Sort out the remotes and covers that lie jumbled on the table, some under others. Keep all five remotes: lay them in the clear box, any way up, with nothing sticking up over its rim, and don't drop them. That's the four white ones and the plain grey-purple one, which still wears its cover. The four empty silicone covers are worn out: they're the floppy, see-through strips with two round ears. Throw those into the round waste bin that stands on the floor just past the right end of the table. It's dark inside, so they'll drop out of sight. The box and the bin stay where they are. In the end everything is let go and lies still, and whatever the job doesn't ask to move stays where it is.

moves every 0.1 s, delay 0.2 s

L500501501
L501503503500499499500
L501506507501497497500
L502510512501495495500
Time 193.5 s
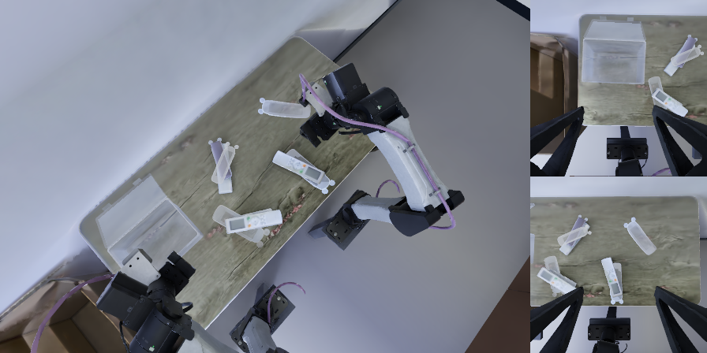C574 R535670341472589535573496569090 L440672239461587531565502576090

L504515516501493493500
L505520520501491491500
L506523523501488490500
L508524526501486490500
L510526528501484490500
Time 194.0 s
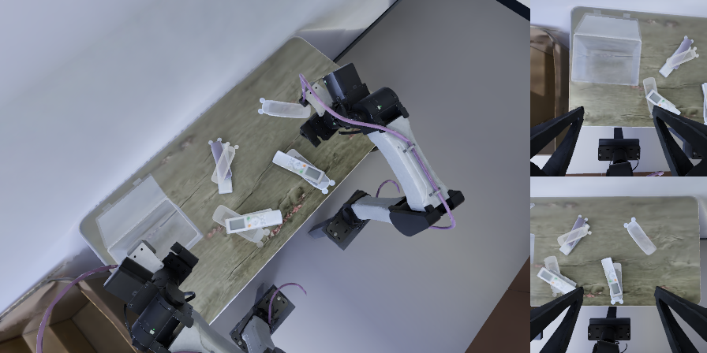C574 R535670341472589535573496569090 L442676245466589531562496579090

L513529529501482489500
L515531529500480489500
L518533530499479489500
L522534530499478490500
L525535528498477491500
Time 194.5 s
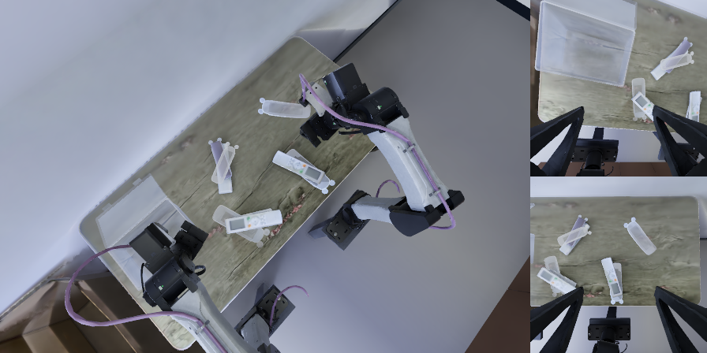C574 R535670341472589535573496569090 L449687257474593527549489586090

L528536526497476492500
L529536524496475492500
L531537521496475493500
L532537517496474495500
L534537514495475496500
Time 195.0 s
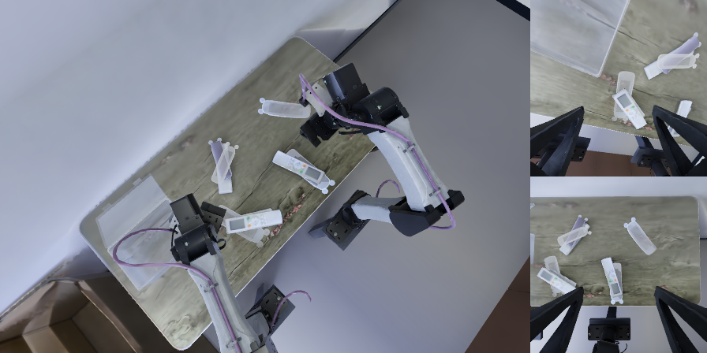C574 R535670341472589535573496569090 L462701270481596519529487595090

L534535511495475498500
L532534508495476499500
L531533503495477500500
L529531500495478501500
L527529497495479501500
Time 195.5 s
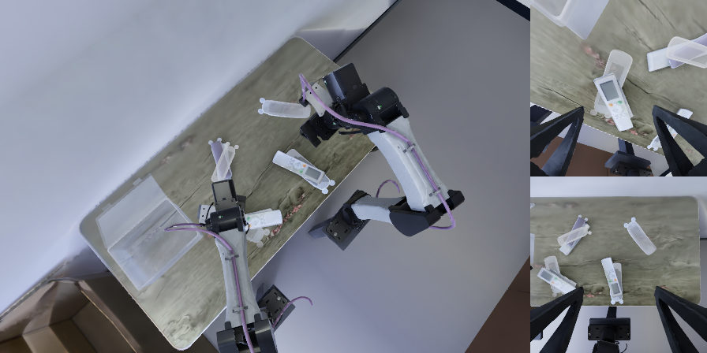C574 R535670341472589535573496569090 L478714277483598510507491599090

L524527495495480502500
L520524492495482502500
L516521491496484503500
L512518490496487503500
L508515490496489503500
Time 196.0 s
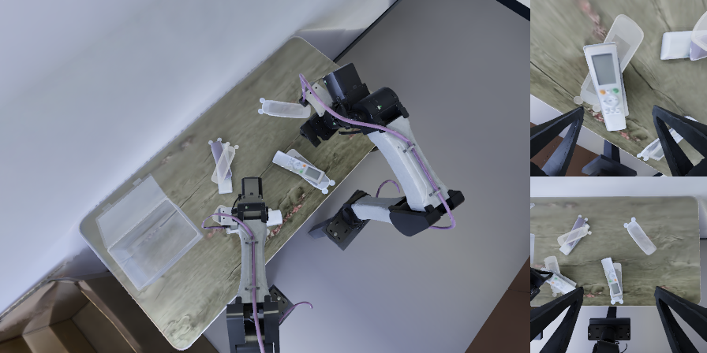C574 R535670341472589535573496569090 L491724279482598505488493599090

L503512490495492503500
L499508490495494503500
L497506490495496503500
L497506489495497503500
L497505489494498502500
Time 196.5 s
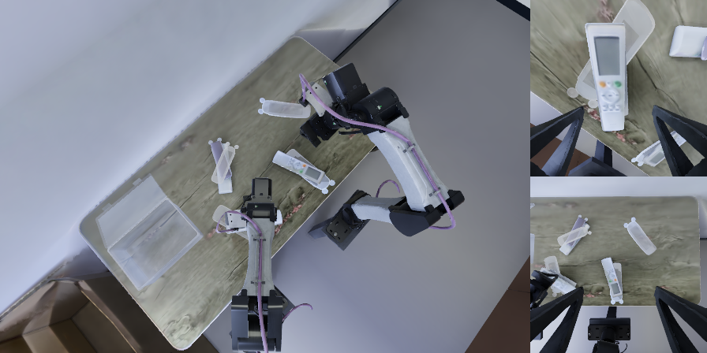C574 R535670341472589535573496569090 L495727279481598504479492597090

L497506488494498502500
L498505489494499502500
L498503491496499501500
L499501493497500501500
L500501496
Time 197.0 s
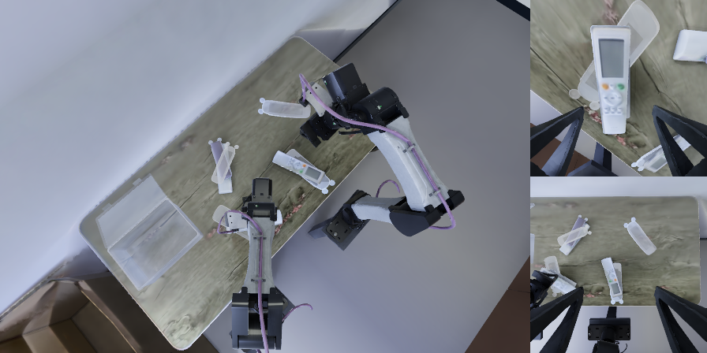C574 R535670341472589535573496569090 L494728278480598501477494597090

hold
hold
hold
hold
L500505501500500500484
L500509501500500500484
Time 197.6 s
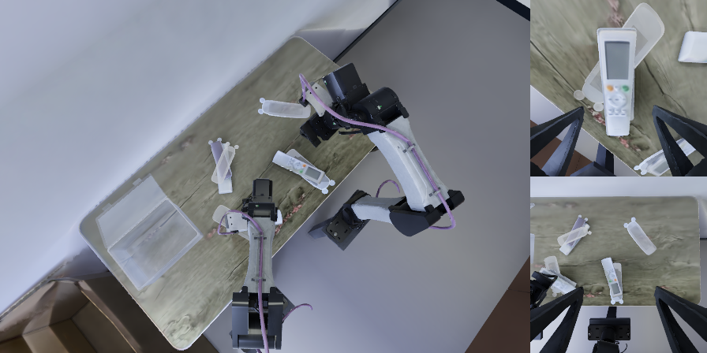C574 R535670341472589535573496569090 L494729277479598499477496597090

L500513502501500500492
L501515504
L501514506
L501513508503500500500
L500512508503500500500
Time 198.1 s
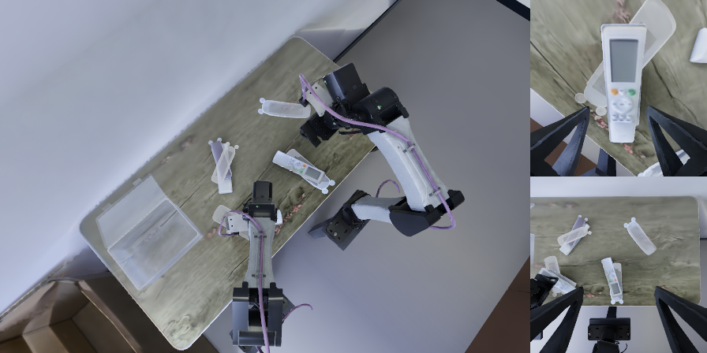C574 R535670341472589535573496569090 L494733275479598497477498597074

L500511508503500500500
L500508507503500500500
L500507507503500500500
L500507507503500500500
L500508506
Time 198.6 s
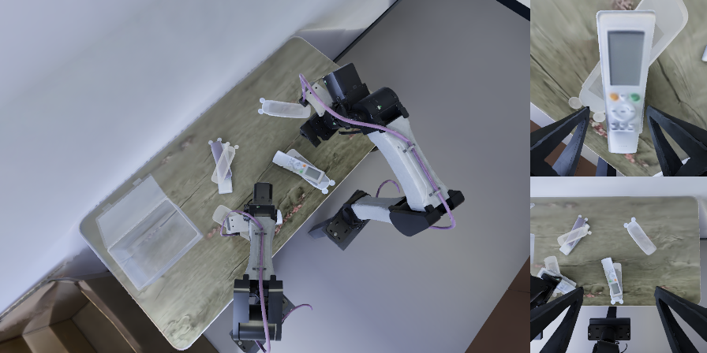C574 R535670341472589535573496569090 L494737275479598497477498597074

L500506506
L500504506
L500501506
L500501505
L500500505
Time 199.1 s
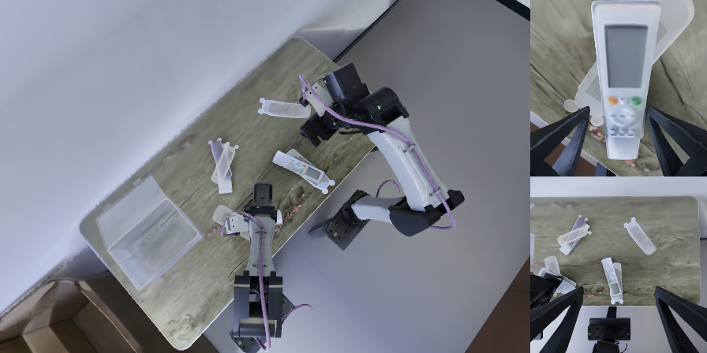C574 R535670341472589535573496569090 L494740276479598497477498597074

L500500505
L500500504
L500500503
L500500502
hold
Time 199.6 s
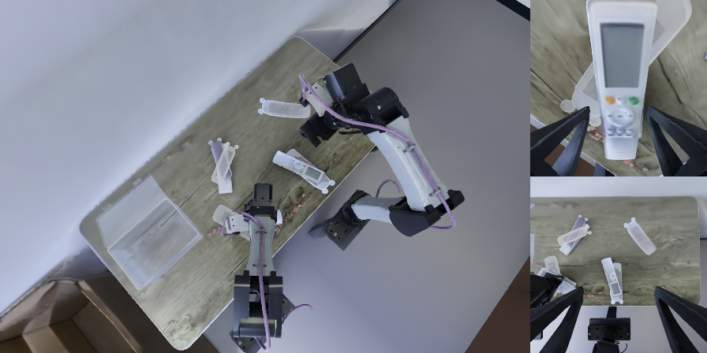C574 R535670341472589535573496569090 L494740276479598499477496597074

hold
hold
L500500500500500500464
L500500500500500500464
L500500500500500500481
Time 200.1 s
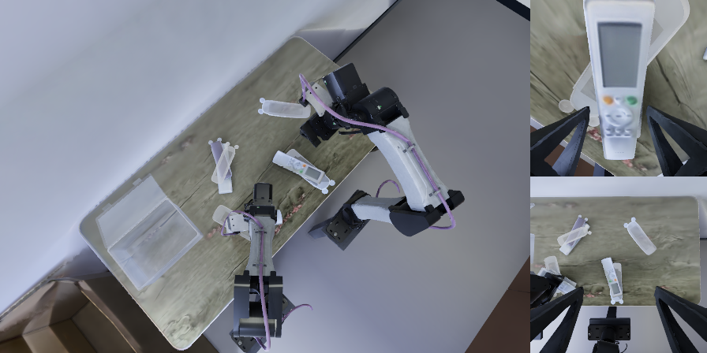C574 R535670341472589535573496569090 L494740277479598499477496597066

L500500500500500500489
L500500500500500500489
L500500500500500500489
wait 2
L500494500
L500488500
L500473500
L500459500
L500447503
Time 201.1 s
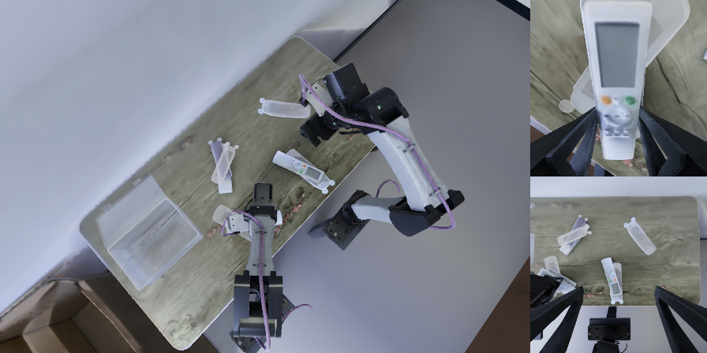C574 R535670341472589535573496569090 L494740276479598498477497597050

L500441502
L500456498
L500473494
L500486492
L500490495
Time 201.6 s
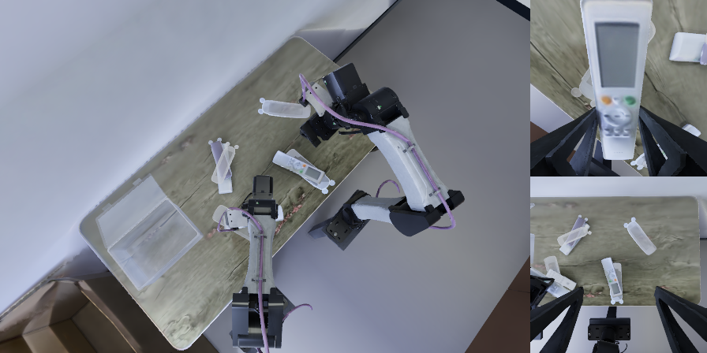C574 R535670341472589535573496569090 L494725278479598500477495597050

L500489499
L500489502
L500490503503500499490
L500494504
L500498502
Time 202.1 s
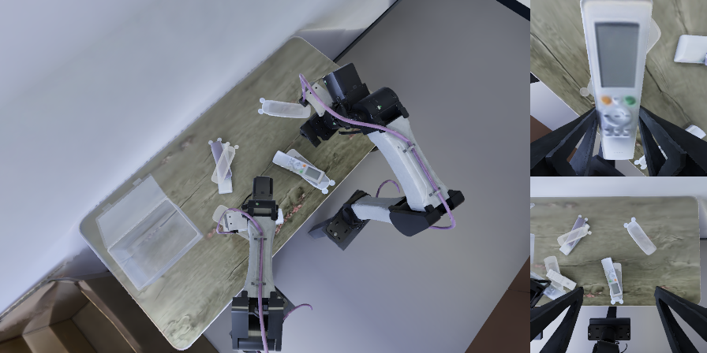C574 R535670341472589535573496569090 L494723276479598498477497597050

hold
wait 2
L489496504499498499490
L477491507498495499490
R495501502498502500480 L465486508497492499490
R489502505496504501480 L459489505494492499490
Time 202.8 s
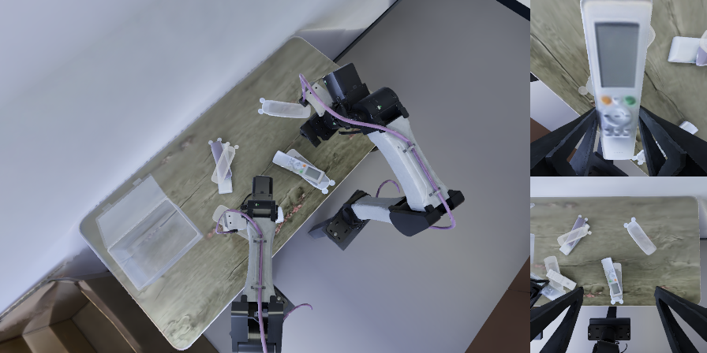C574 R535670341472589535573496569090 L493721278479598500476495597050

R486503508494506501489 L461494500491493498490
R480503509493509502500 L462495495490494498490
R476502509492511503500 L462495493491494497490
R474503508491513503500 L461494491491494497490
R482501506494510502500 L474498491492496497490
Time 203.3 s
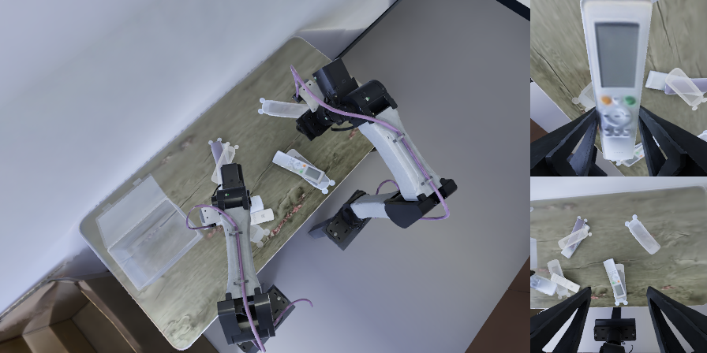C574 R530673344474591531576500565070 L477713282479598496463496593050

R482503506493511501500 L474500489492496496490
R479504506493513501500 L472501486492496495490
R472507507491514501500 L465498487492494495490
R479507505493511500500 L472501489493495496490
R480509504493512500500 L474504486493496496490
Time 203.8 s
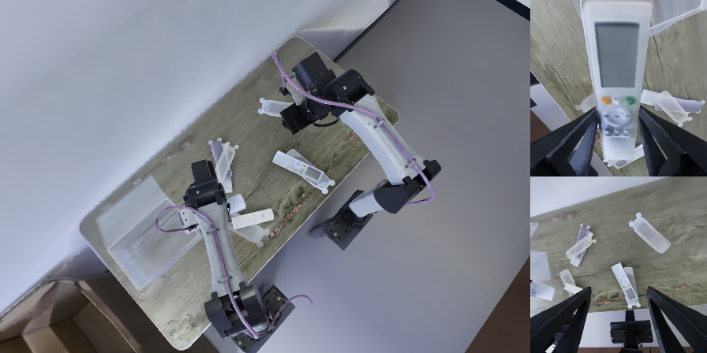C574 R521675347475594525583508555070 L463708280482598490454500589050

R478509503493513500500 L473506482492496495490
R471510504492515500500 L466506481492494494490
R478509503494512499500 L472506485494495495490
R479512502493513499500 L474508482494495495490
R479513501493514498500 L475509480494496494490
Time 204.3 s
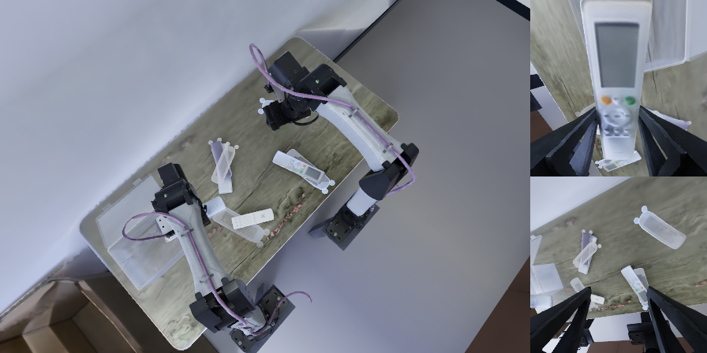C574 R510680349478596518590512543070 L449705276486598485445504583050

R472515501493515498500 L468509478494494494490
R478513501494512498500 L474510482495495495490
R479516498494512497500 L475512479495495494490
R478517498494514497500 L477511477495496493490
R471520497493515497500 L471511474495495493490
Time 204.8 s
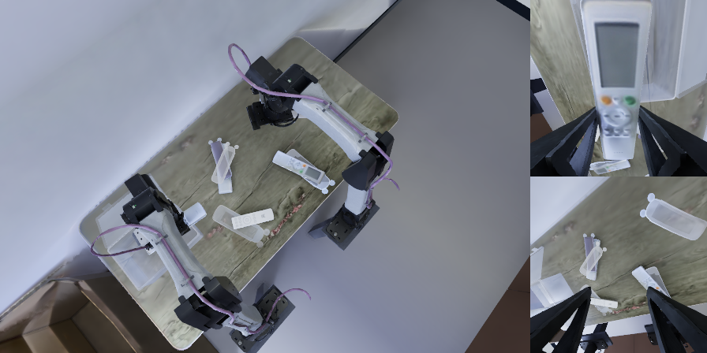C574 R500687350482598512595513529070 L436705269490598482437508577050

R479517497495512497500 L477511478495496494490
R480521496494513496500 L481514478495496493490
R479521494495515496500 L484517478495497492490
R473524493495516495500 L481518477496496492490
R471531490494516494500 L484526479495496492490
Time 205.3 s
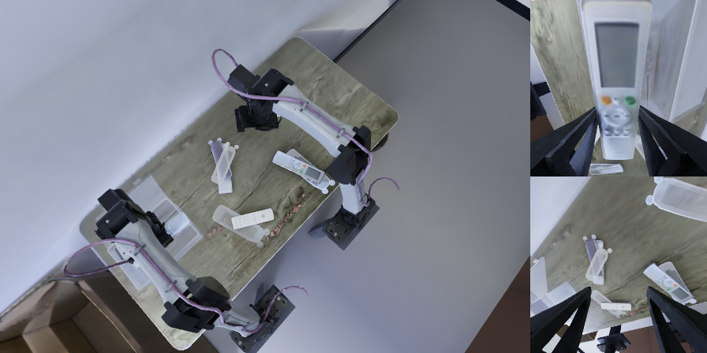C574 R491694349486599507598513514070 L426705261495598479431512572050

R473534489494517494500 L489532484495497492490
R476533489495518493500 L496536490495500492490
R477532488496518493500 L499542495495501492490
R477532486496518493500 L501547497495501491490
R479533485496517493500 L501548498495501492490
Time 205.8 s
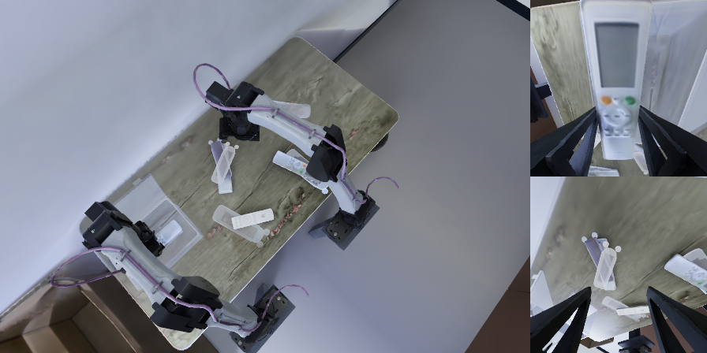C574 R478706345493600502600507496070 L420711255501597476428518567050

R481535484497517492500 L501549497496500492490
R485534484498517492500 L501547497496500493490
R488532484498515492500 L501543497496500493490
R494523488499512493500 L501535497497500494490
R495519492500511494500 L503533496497500494490
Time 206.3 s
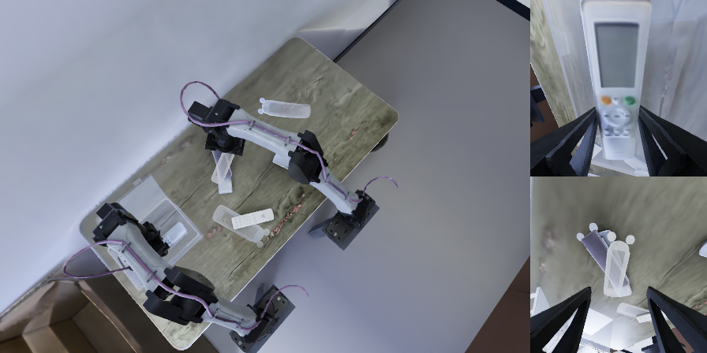C574 R468719338498600498598501478070 L420724255507596472430525567050

R499516493500509494500 L504531495497500495490
R499516493500508494500 L505531494497500494490
R501517492500507494500 L505530494497500494490
R501515493500505494500 L505527494497500494490
R503512495500504494500 L505523494497500495490
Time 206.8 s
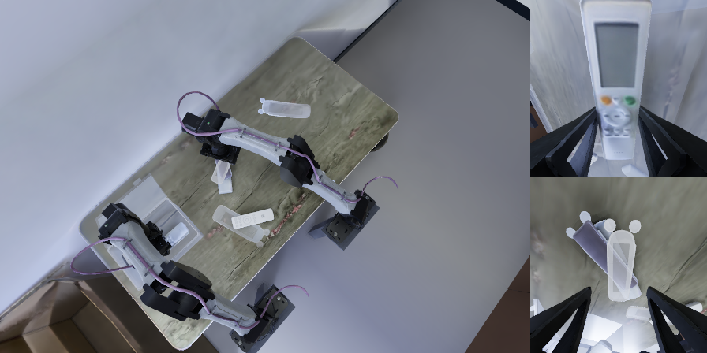C574 R464725335501600496595498468070 L420731255508595471430526567050

R504510498501503495500 L505523493497500495490
R506508498501502495500 L506524493497500495490
R507506498501501495500 L507525492497500495490
R507506498500501495500 L507526492497500494490
R507506498500500495500 L506523493497500495490
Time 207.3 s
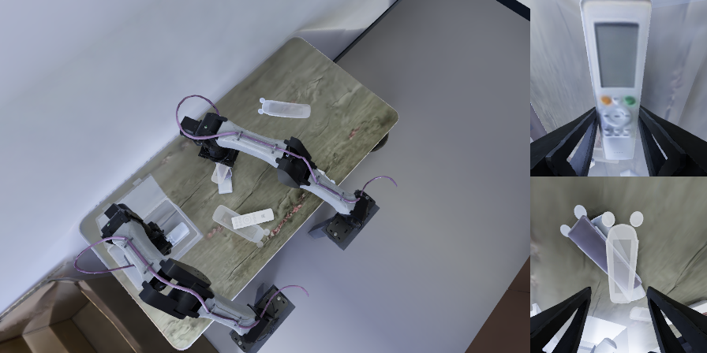C574 R463728334501600496593497464070 L419734256508595471431526567050

R507506498500500495500 L505519493497500495490
R506506498500500495500 L506517493497500495490
R505505499500500496500 L507516492497500495490
R503502499 L507516492497500494490
R502499500 L507516492497500494490
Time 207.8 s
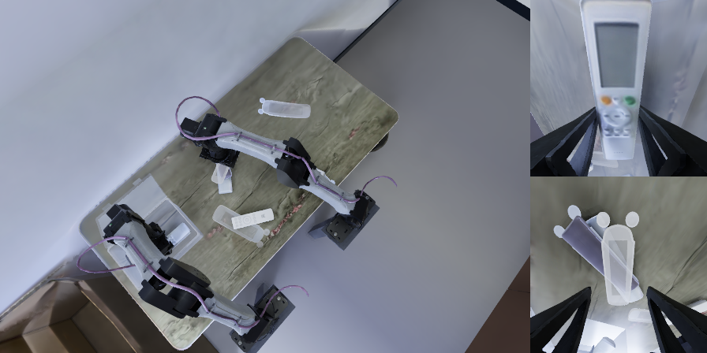C574 R464729333505600496593494464070 L419736256508595471431526567050

R500498501 L506514493497499495490
R499498501 L505509495498499497490
R499499501 L503503498
hold
L499498501
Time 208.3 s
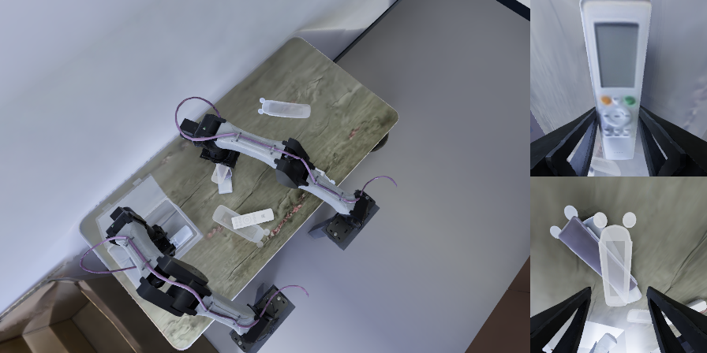C574 R465729333506600496593493464070 L421741254513594468432532566050

L499498501
L499498501
hold
hold
hold
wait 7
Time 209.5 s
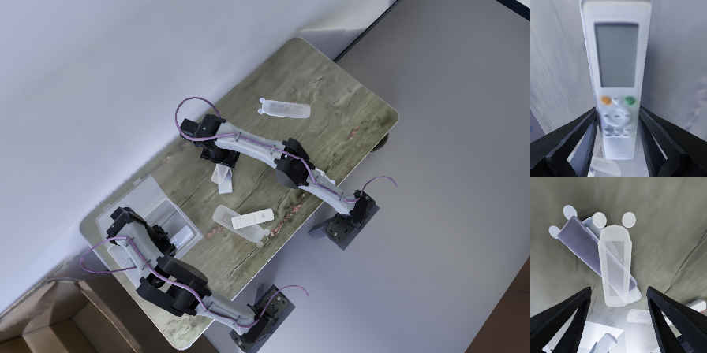C574 R465729333506600496593493464070 L421741254513594468432532566050

hold
hold
L500499500500500500514
L500499500500500500511
L500499500500500500508
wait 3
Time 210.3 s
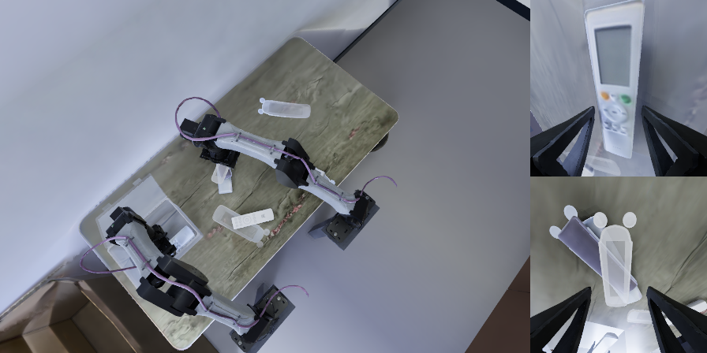C574 R465729333506600496593493464070 L421741254513594469432531566061

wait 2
L501489500
L500478500
L500461500
L500449500501500501500
L503440498502500502500
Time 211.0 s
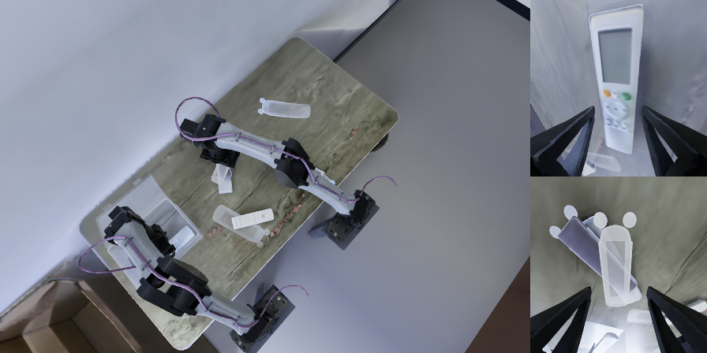C574 R465729333506600496593493464070 L420738254513594468432531566061

L505436496503500504500
L507444495503500504500
L507453495503500505500
L506472496502500503500
L505487496
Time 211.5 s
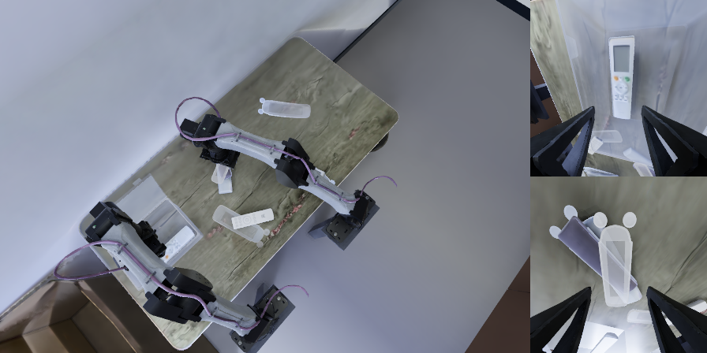C574 R465729333506600496593493464070 L419717255507596473430524567061

L503495498
L502498499
L501498499
L501498499
L501498499
L501499499
L501499499
L501498499
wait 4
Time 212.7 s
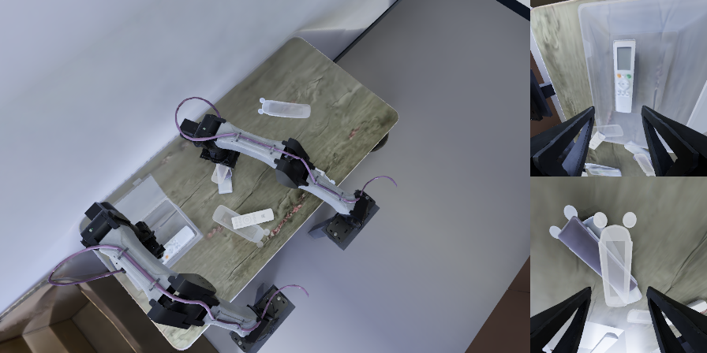C574 R465729333506600496593493464070 L420712254505597475429521567061

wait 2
R498505499
R496511499
R496515500
R496517500
R496514500
R496510500
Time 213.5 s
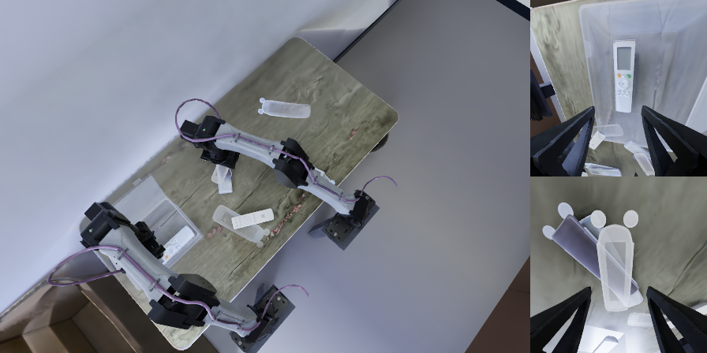C574 R465732333507600496593492464070 L420711254505597475429521567061

R495506500
R495504500
R494502501
R495503500
R496501500
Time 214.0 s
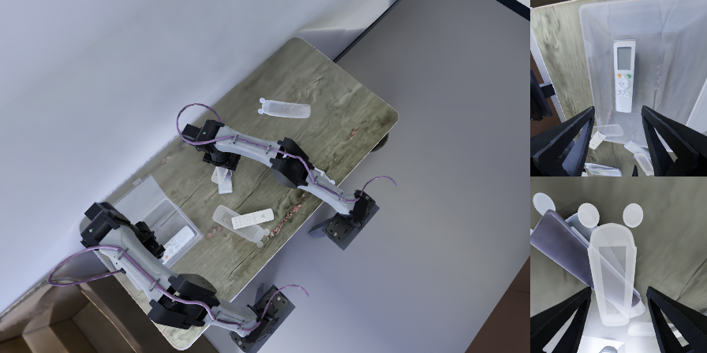C574 R465738333508600495593491464070 L420711254505597475429521567061

R498498500
R500497500
R501496500
R501496499
R501496499
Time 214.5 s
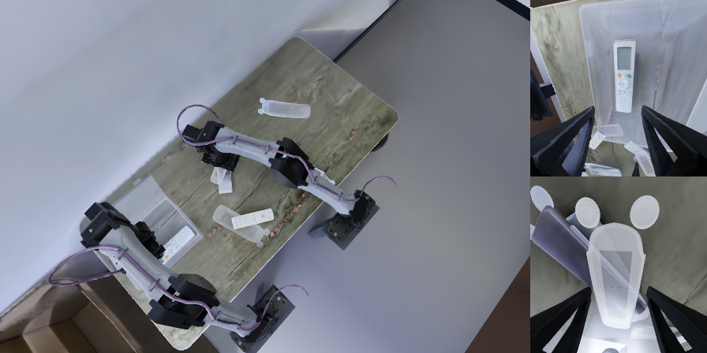C574 R463739333506600495593493464070 L420711254505597475429521567061

R501495500
R502495500
R502495500
R502495500
R502495500
R502495500
R501495500
R501495500
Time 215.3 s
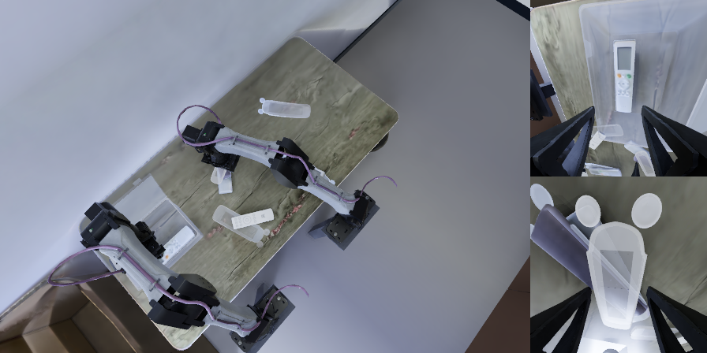C574 R463740333506600496593493464070 L420711254505597475429521567061

R500496500
R499496500
R498496500
R498497500
R497497501
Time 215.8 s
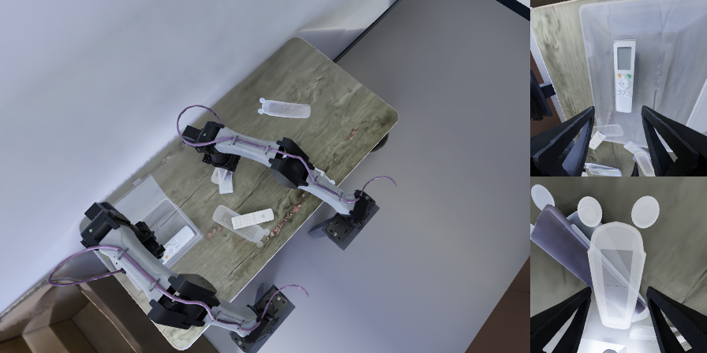C574 R464739333507600496593492464070 L420711254505597475429521567061

R497497501
R497498501
R497498501
R497498501
R497499501
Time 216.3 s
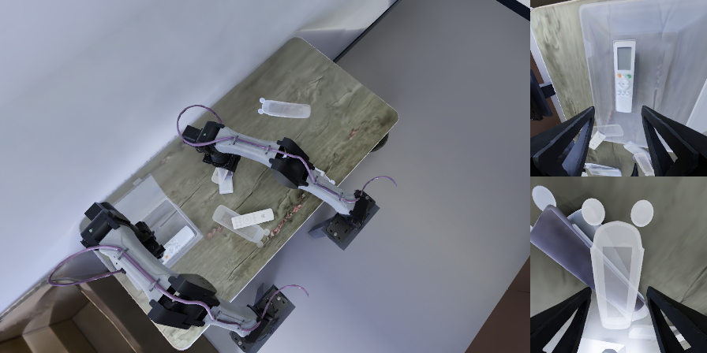C574 R465739333508600496593491464070 L420711254505597475429521567061

R497499501
R497499501
R497499501500501501495
R497499501500500501495
R497499501500500501494
R499502499500500500494
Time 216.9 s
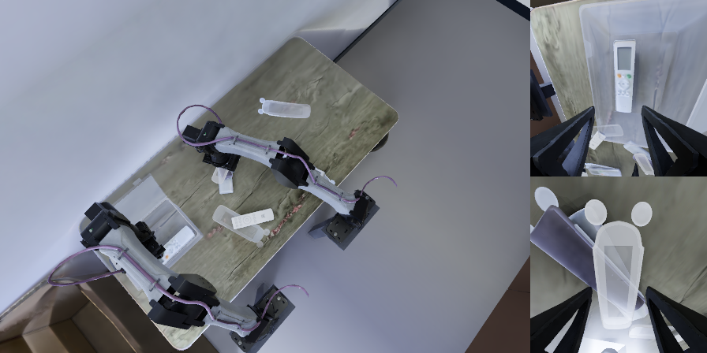C574 R464738333507600496593492464067 L420711254505597475429521567061

R501503499500500499494
R501503499499500499494
R501503499499500499494
R501503499500500499494
R501504499499500499494
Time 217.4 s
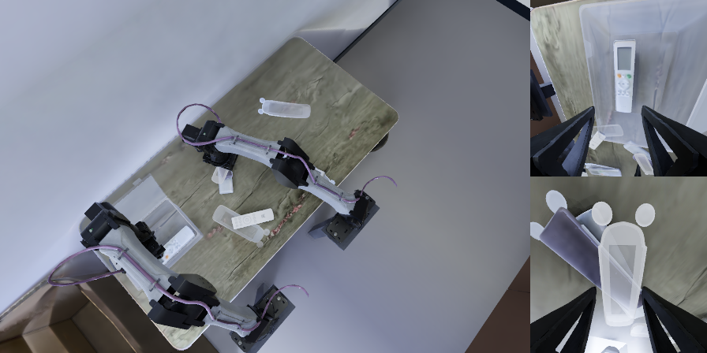C574 R463738333506600497593493464056 L420711254505597475429521567061

R502504499499500499494
R502504499499500499494
R501504499499500499494
R502504499499500499494
R502504499499500499495
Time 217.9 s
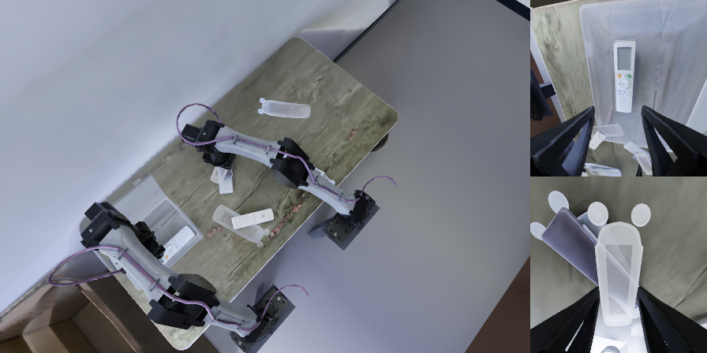C574 R463737333506600497593493464047 L420711254505597475429521567061

R502504499499500499495
R501504499500500499507
R502504499
R502503499
R501497500
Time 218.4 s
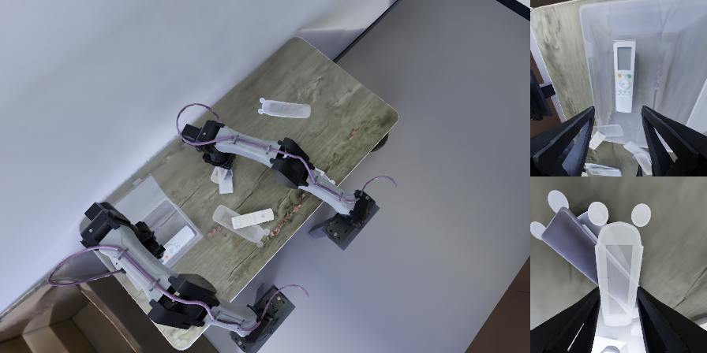C574 R463738333506600496593493464045 L420711254505597475429521567061

R501491499
R501476500501500501500
R500464500502500504500
R499454500503500506500
R498444501503500508500
R496447502504500508500
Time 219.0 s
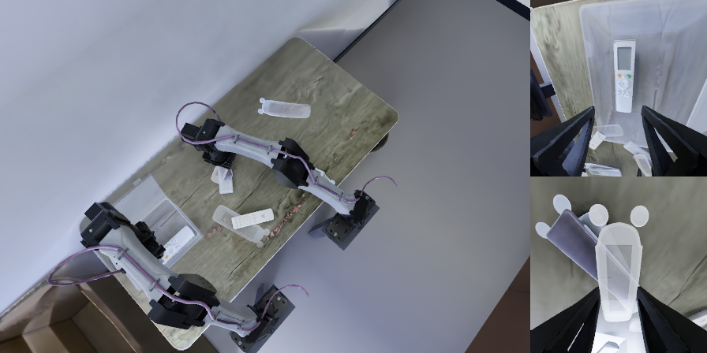C574 R464735333507600496593492464045 L420711254505597475429521567061

R496457502503500508500
R500472500502500505500
R500481500502500503500
R500484500502500503500
R499484501502500503500
